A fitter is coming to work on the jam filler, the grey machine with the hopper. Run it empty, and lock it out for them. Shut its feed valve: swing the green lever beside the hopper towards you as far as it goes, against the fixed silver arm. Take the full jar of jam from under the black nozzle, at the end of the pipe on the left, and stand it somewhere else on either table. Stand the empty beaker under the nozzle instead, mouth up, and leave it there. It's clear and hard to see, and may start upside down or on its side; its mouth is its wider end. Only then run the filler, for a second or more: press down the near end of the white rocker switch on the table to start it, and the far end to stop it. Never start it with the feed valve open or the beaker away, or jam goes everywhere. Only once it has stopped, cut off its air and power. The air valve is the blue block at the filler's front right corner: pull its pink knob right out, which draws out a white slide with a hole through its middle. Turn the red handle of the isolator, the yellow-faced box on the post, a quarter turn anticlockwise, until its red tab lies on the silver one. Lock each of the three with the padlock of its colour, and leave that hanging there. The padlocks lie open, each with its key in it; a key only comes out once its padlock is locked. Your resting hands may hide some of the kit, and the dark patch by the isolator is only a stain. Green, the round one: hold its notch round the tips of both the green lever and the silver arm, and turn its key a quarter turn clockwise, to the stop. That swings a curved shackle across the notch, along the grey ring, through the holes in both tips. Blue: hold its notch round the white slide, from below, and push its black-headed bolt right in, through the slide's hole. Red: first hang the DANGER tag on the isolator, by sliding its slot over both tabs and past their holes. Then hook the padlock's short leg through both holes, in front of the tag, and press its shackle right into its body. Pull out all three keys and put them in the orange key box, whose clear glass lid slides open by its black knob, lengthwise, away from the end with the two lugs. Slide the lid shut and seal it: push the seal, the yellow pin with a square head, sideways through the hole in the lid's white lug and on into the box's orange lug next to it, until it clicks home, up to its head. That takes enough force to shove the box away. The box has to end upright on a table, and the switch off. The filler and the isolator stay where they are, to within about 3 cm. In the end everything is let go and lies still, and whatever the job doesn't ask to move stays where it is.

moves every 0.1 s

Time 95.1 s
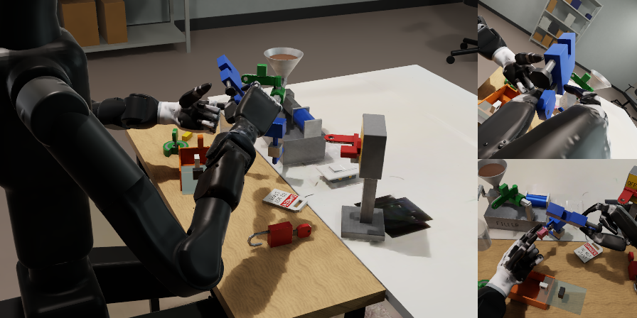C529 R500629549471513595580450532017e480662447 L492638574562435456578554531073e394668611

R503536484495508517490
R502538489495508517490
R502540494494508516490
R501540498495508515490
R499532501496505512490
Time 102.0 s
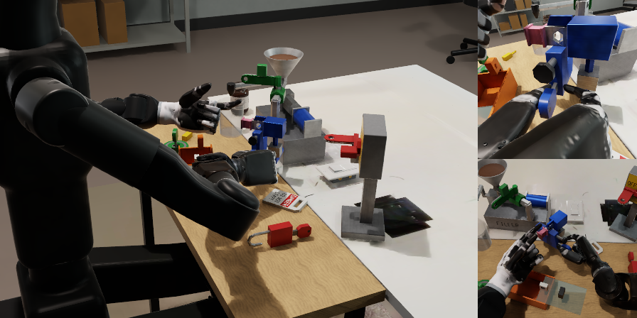C529 R510672568496530595600508501016e497647469 L492638574562435456578554531074e394668611

R500485506505499499490
R500486506504499499490
R500488505503499499490
R499512497496500501500
R499522493494501502500
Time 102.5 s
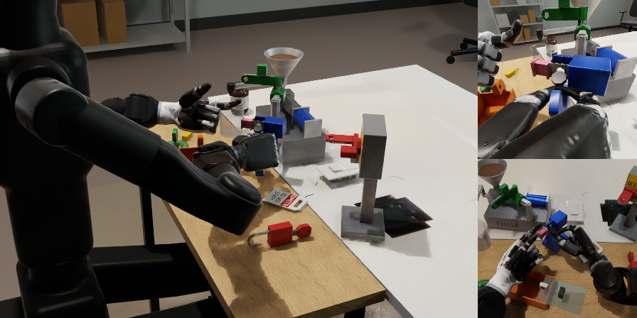C529 R510663571496521598600505503000e498645471 L492638574562435456578554531074e394668611

R499519494495501502500
R500513496496500501500
R499507497
R500505498
R499503499
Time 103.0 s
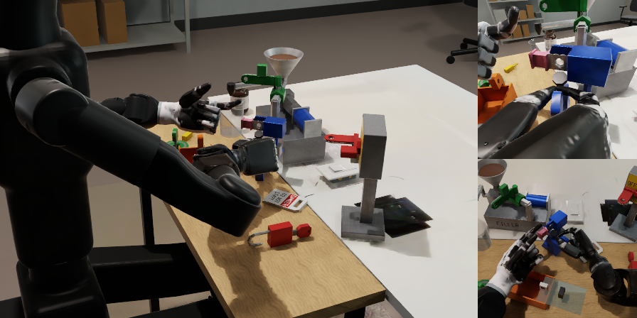C529 R510665570496524597600506502000e497646470 L492638574562435456578554531074e394668611

R499503499
R499502500
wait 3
R500502499500500500514
R500504499500500500514
R500504500500500500531
R500501501501500500525
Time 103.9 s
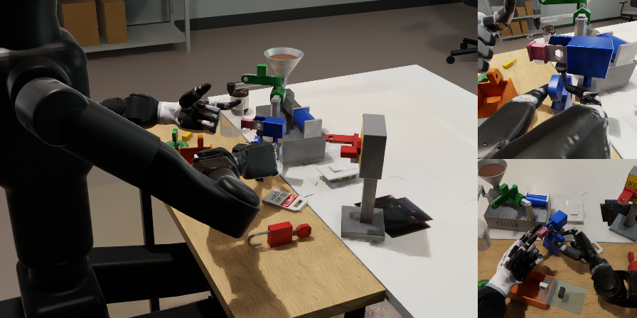C529 R511668570497526597600506502024e497647470 L492638574562435456578554531074e394668611

R500498501502500500512
R500497501
R500496502e503496502
R500496502e503495502
R501497501
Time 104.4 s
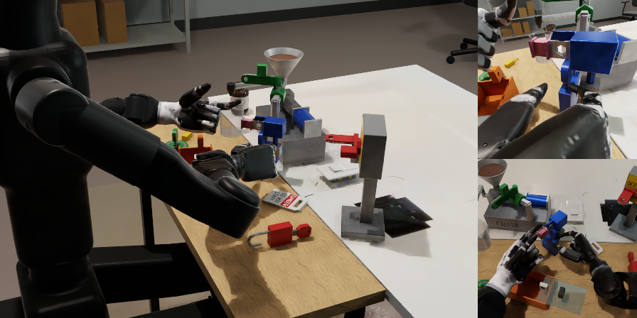C529 R510669570496525597600507503029e497647470 L492638574562435456578554531074e394668611

R502496501
R501498500
hold
hold
hold
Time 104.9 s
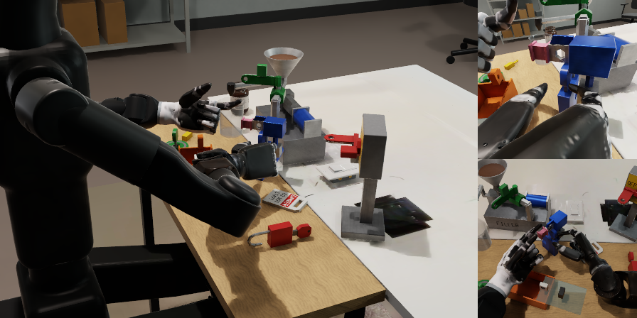C529 R510668570496524597600506503029e497646470 L492638574562435456578554531074e394668611

hold
hold
R497500492
R494501483
R496504484497500501505
R499509487494500502505
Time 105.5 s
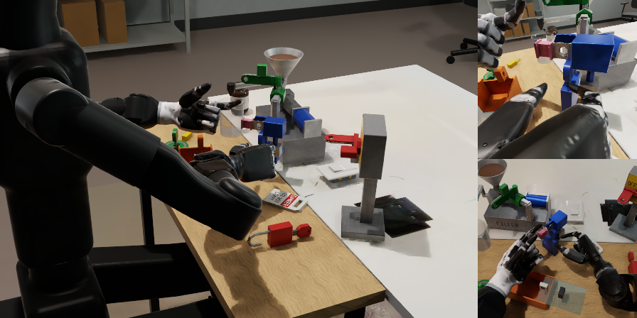C529 R509668566496526597600507503030e498645467 L492638574562435456578554531074e394668611

R500510495491500503500
R501512500489500504500
R502511503489499503500
R502511503488499503500e513476517
R501511504488499504500e514472520
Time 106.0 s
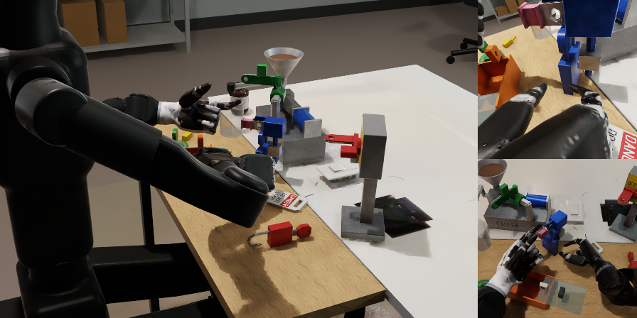C529 R509677564492546589598518499031e501640470 L492638574562435456578554531074e394668611

R503506506489499502500
R503505507489499502500
R501509505489498503500e509473523
R501503505493498501500
R503500506495498500500
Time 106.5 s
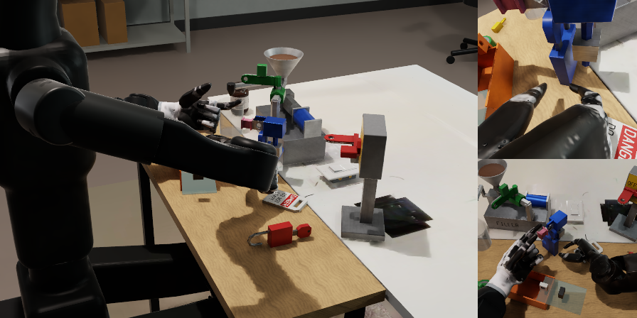C529 R511681565490559580597522496031e505629478 L492638574562435456578554531074e394668611

R500505504494499502500
R499507503493499502500e504479519
R498504504495498501500e504478518
R500499506496498500500
R500501505495499501500
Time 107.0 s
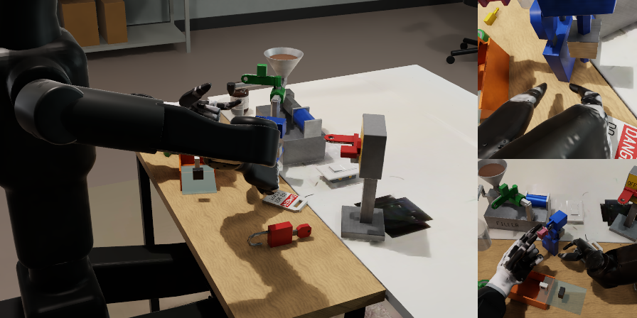C529 R511684566488566574597525494031e506622485 L492638574562435456578554531074e394668611

R499506503494499502500
R498505503495498502500e500481518
R498502502e500483514
R500496504
R500497504
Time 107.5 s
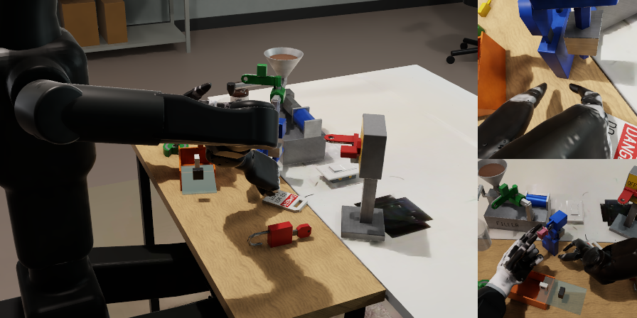C529 R511686566486571569596526493031e506617489 L492638574562435456578554531074e394668611

R498499502
R498500502
hold
hold
hold
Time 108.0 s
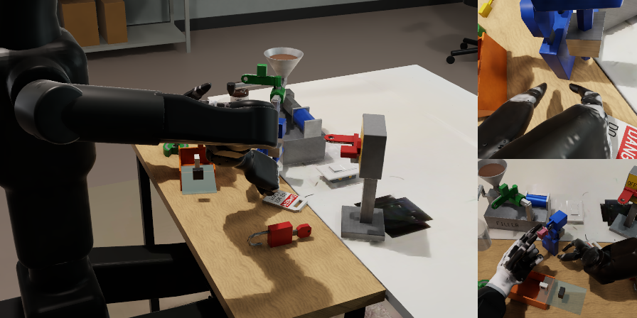C529 R511686566485571569596526494031e506617490 L492638574562435456578554531074e394668611

hold
R502500505500501500508
R503499511501501500508
R503499514501500500505
R502499513e496486520
R501499508e497482519
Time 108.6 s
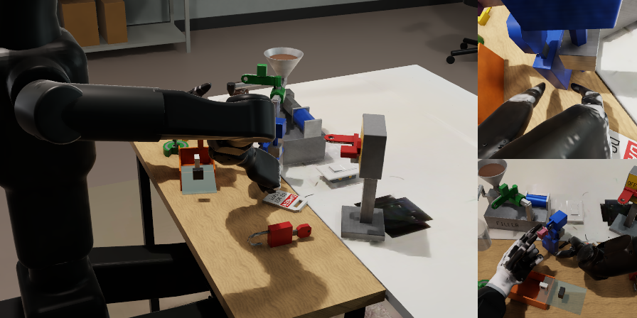C529 R512687570485569571596528493035e505616494 L492638574562435456578554531074e394668611

R502496508
R503496509
R502499506
R501501506e495487516
R502501506e494484519
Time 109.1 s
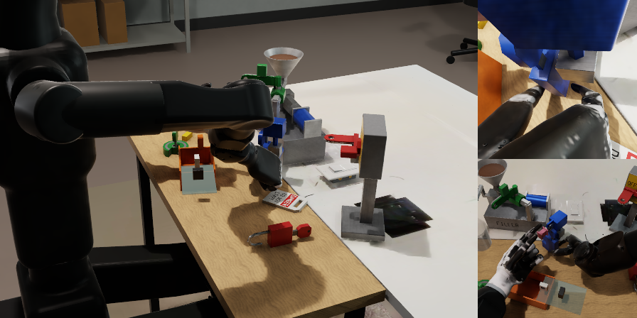C529 R513687573485570570596528492035e503612500 L492638574562435456578554531074e394668611

R502496509
R501495507500499499461
R500498502500500500461
R500500500500500500482
R500500500500500500482
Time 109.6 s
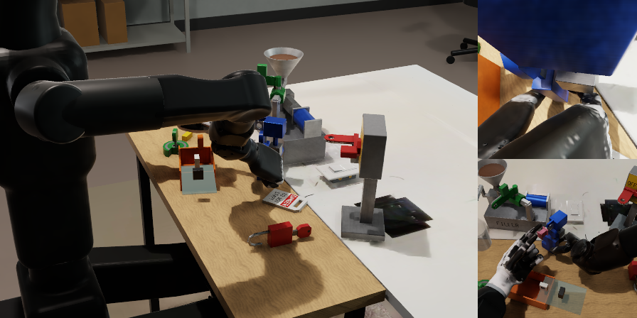C529 R514686575486570570596526493023e502609503 L492638574562435456578554531074e394668611

R500500500500500500482
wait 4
R498500496
R497500491
R496501488
R498501486e501491499
R498500484e501489499
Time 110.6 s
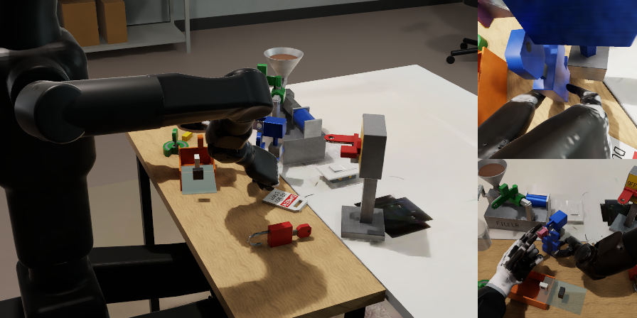C529 R511686572484568571596528494022e503608501 L492638574562435456578554531074e394668611

R497500483
R496500482
R496500479
R497501479499499499490
R498500481499498499490
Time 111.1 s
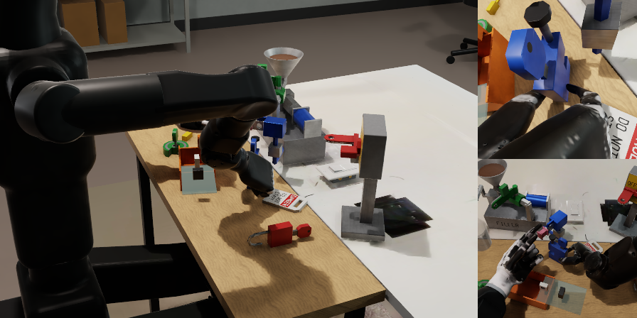C529 R507686564483570570596527496022e505606498 L492638574562435456578554531074e394668611

R502499486500495499490
R505499490500491499490
R506499491500490500490e504490491
R507499491500490499490e504491490
R507499491499489498490
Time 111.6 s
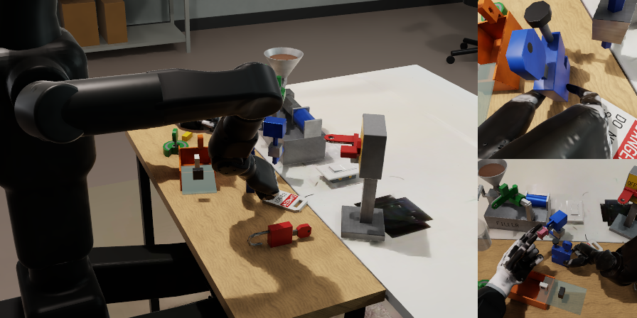C529 R506686560471569566595527514022e507603494 L492638574562435456578554531074e394668611

R507499491500489499490
R507499491500489499490
R508499491500490499490
R508499492500490499490e505502482
R507499492500490499490e505503481
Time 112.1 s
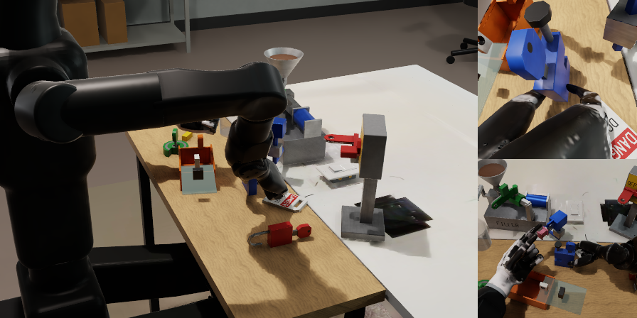C529 R507686557457570557590527535022e508601489 L492638574562435456578554531074e394668611

R508499492501491499490
R506500492500490499490
R505501493500489500490
R504501493500489500490e503506487
R505501493500489499490e503508485
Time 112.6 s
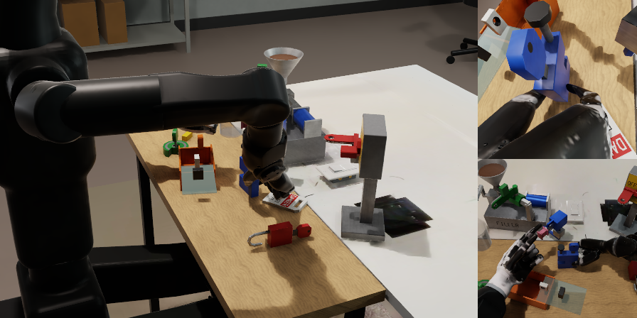C529 R507686554445570546580527554022e509602484 L492638574562435456578554531074e394668611

R506501493501490500490
R505501494501490500490
R503500495501489500490
R503501495500489499490e501510491
R503501495500489499490e501513490
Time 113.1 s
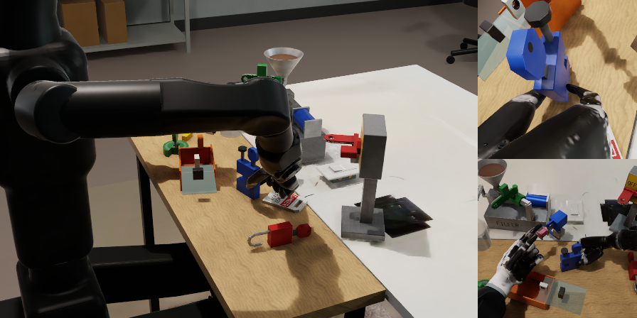C529 R508686552437570532566527571022e509606482 L492638574562435456578554531074e394668611

R503501495501490501490
R504501495501490500490
R505500496501490499490
R504500496501489500490e499518494
R502500497501490500490e498521493
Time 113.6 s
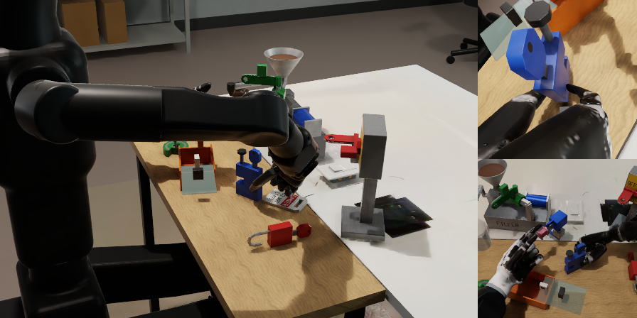C529 R509685550431570518549526583022e509611480 L492638574562435456578554531074e394668611

R502501498502492501490
R501504496500495501490
R502502500
hold
hold
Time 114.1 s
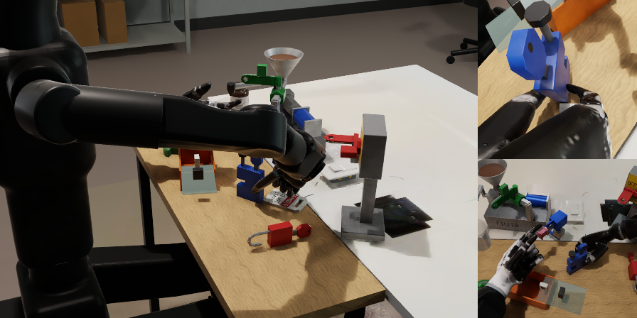C529 R510686548430570515544527585022e509615479 L492638574562435456578554531074e394668611

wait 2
R500500501501500500525
R500500501501500500525
R500500500500500500514
R501502498
R500502498
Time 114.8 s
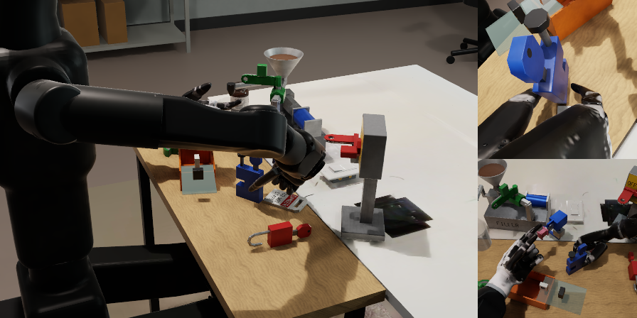C529 R509685549430570515544526586035e509615479 L492638574562435456578554531074e394668611

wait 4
R507492496
R513484492
R517477492500501499511
R518475493500501498511
R509474497497499495507e503484488
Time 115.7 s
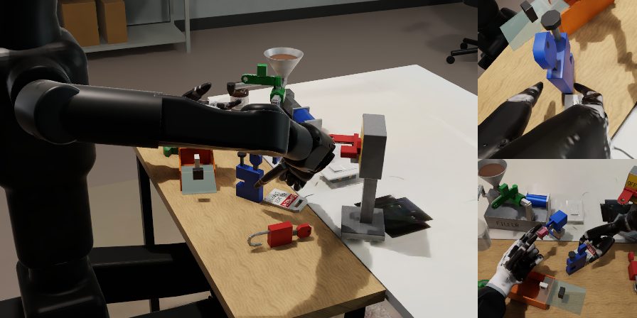C529 R514679545431571512544528585043e510612476 L492638574562435456578554531074e394668611

R502471503494499491500e503477490
R496468506492498489500
R495466506490496487500
R496468507490495485500
R496472507489494484500
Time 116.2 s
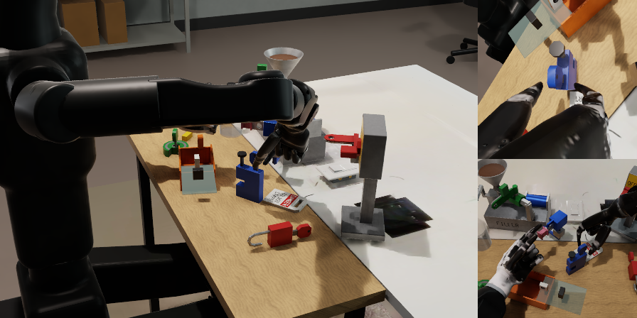C529 R512667547446584497547534581043e510597477 L492638574562435456578554531074e394668611

R497478507489495484500
R497481508490495484500
R496486507490495484500
R497488507489495484500
R495491507489495484500
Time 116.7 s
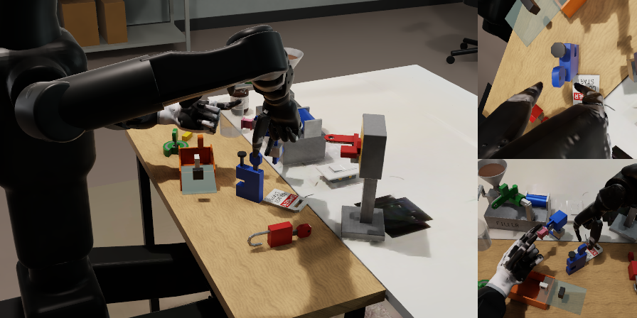C529 R512662548471593477553535577043e506583488 L492638574562435456578554531074e394668611

R494492508489496484500
R491495509489496485500
R491497510490496484500
R490498509491496486500e457461557
R494493510491494485500
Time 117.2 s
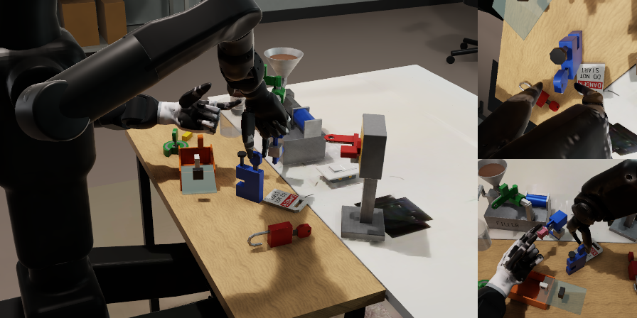C529 R509663549494591459560536571043e495571506 L492638574562435456578554531075e394668611

R496493510495495491500
R498496505498497496500
R500498502
hold
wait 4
R500509498
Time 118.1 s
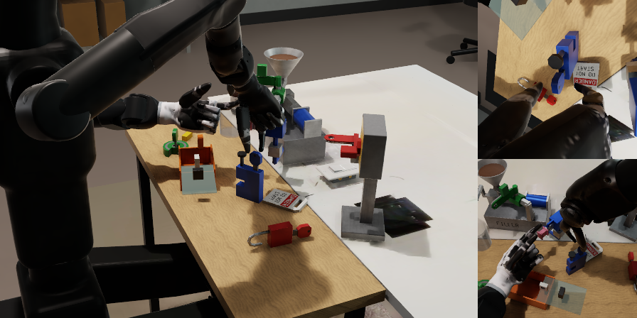C529 R508662552501590457559534573043e489569513 L492638574562435456578554531075e394668611

R500518495500501501500
R500522492
R499523492e497510510
R499517494e495506511
R499513497499500499500
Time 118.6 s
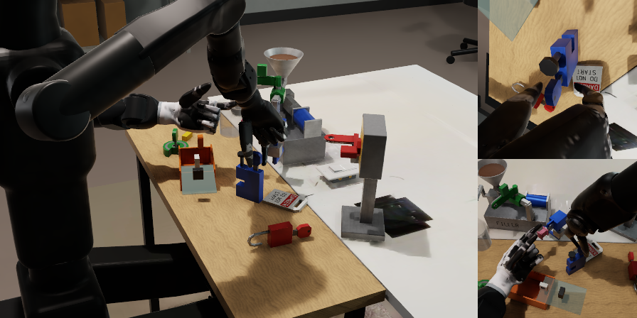C529 R510669549500591458561534572044e489572515 L492638574562435456578554531075e394668611

R500511499
R500510498
R500509497
R501508498e497504506
R501506498e495502507
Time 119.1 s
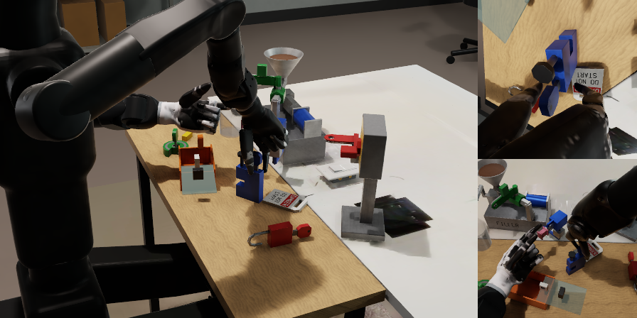C529 R510674548499591457561534571044e489574517 L492638574562435456578554531075e394668611

R500506499
R500507500
R499506500
R499504499500500501460
R499502500500500500460
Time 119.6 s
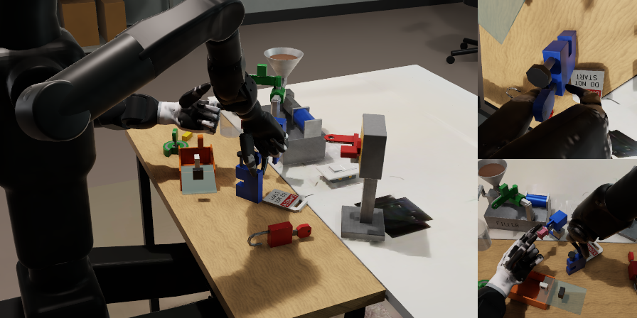C529 R510675548500591458561534572022e489575518 L492638574562435456578554531075e394668611

R499501500500500500481
R499501500500500500483
R499501500500499500483
R500501500500500500483
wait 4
R499490500
R499479500
R499477499502501501490
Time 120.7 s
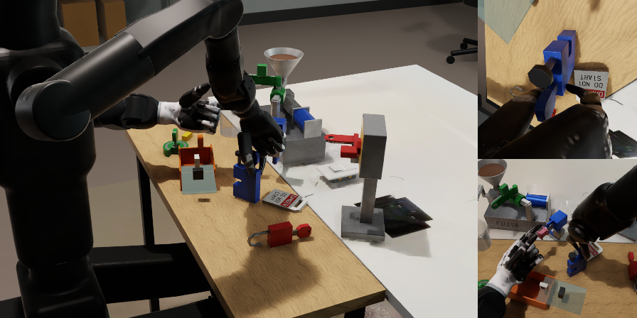C529 R509673547499590457560535572022e489574517 L492638574562435456578554531075e394668611

R504477503505503500490
R504486502509505501490
R502494502512507503490
R501498499513509504490
R502500499514510505490e510499484
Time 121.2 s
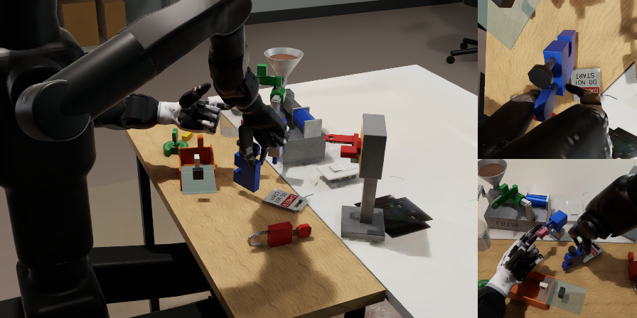C529 R509670549491596474566525570022e492571510 L492638574562435456578554531075e394668611

R501501498514510505490e509499485
R501500498513508504490
R501500499514509505490
R502500499514510505490
R500501499514510505490e510505484
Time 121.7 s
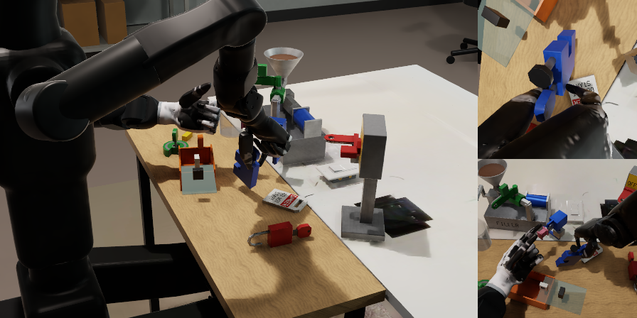C529 R508671549482598500575514564022e498573501 L492638574562435456578554531075e394668611

R500501499515510505490e509506486
R499501499514508505490
R500501498514509505490
R501501499515510505490
R499502499514510506490
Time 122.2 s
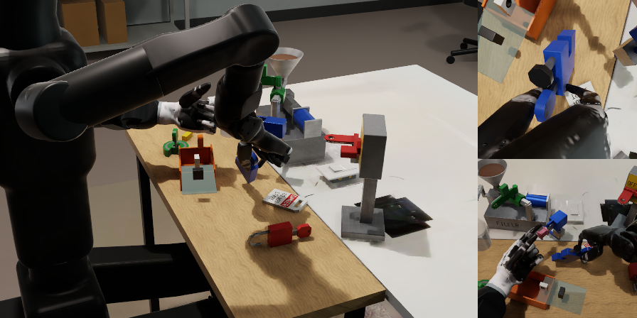C529 R507672549477593527584504555022e504580494 L492638574562435456578554531075e394668611

R499502499514510506490e510518482
R499502500515509506490
R499503499515509505490
R500503499515510505490
R499503498514509506490
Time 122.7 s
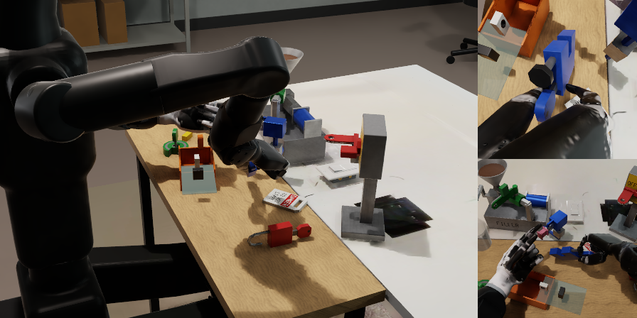C529 R507673550476581553591499542022e508591485 L492638574562435456578554531075e394668611

R498503499514509506490
R499502500515509506490
R498503500515509506490e504537473
R499504499515509505490e502541471
R501506496514510505490
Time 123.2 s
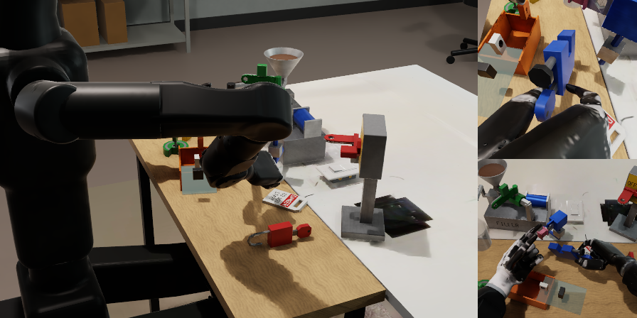C529 R505674551480563575596498528022e510607475 L492638574562435456578554531075e394668611

R500506496514510506490
R499504499514509506490e492551466
R500505498515510506490
R501510494514511507490
R498512494512510507490
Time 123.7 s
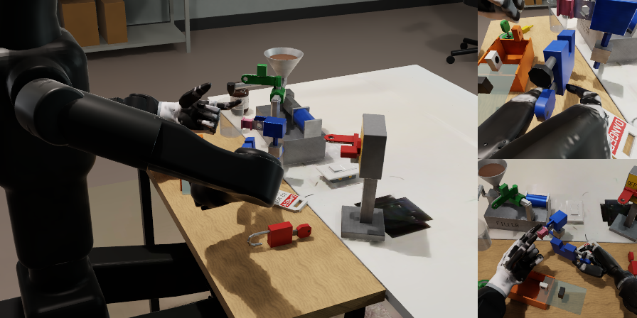C529 R505676552487540591599501513022e505630463 L492638574562435456578554531075e394668611

R497508497513509506490
R499506501511507505490
R499505505509506504490
R503500516506503502490e485525503
R505497524503501502490e489519511
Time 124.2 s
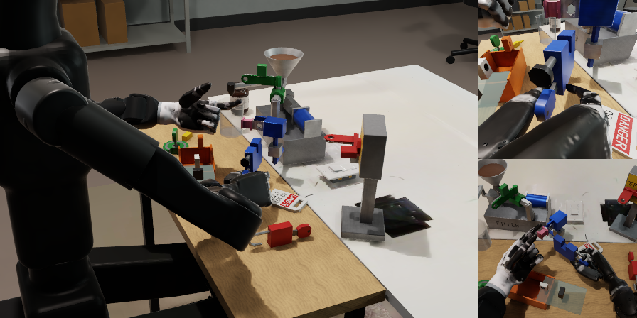C529 R506678554496528596600505503022e497645459 L492638574562435456578554531075e394668611

R503497517
R503496516
R505497518
R505495519e496506512
R503492514e496506506
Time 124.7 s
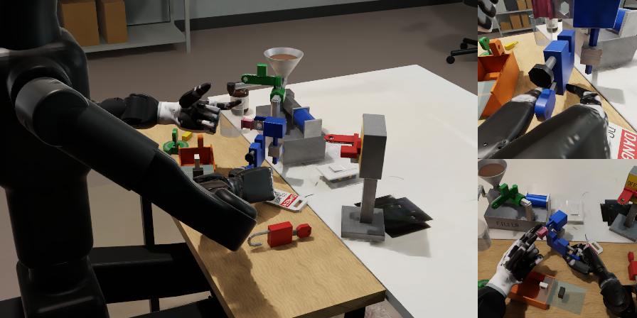C529 R508679562496528596600506503022e495649464 L492638574562435456578554531075e394668611

R502493511
R502496509
R502495510
R502495511
R503494511
